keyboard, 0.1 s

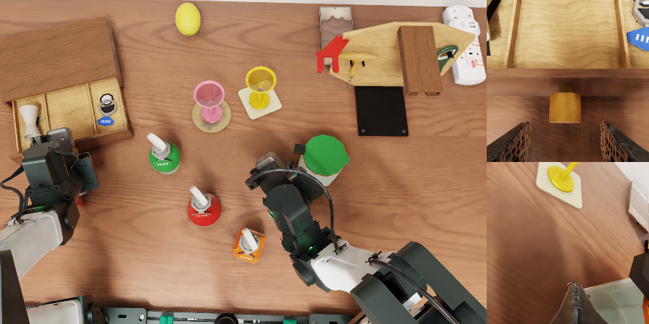R 94 809 269, -2 47 88, 70 -62 35, 0. L -351 834 285, -19 72 67, 96 0 27, 50. Camera 869, 0 95 32, 100 0 0

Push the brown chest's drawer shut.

R> w6 L> a4 r1 w12
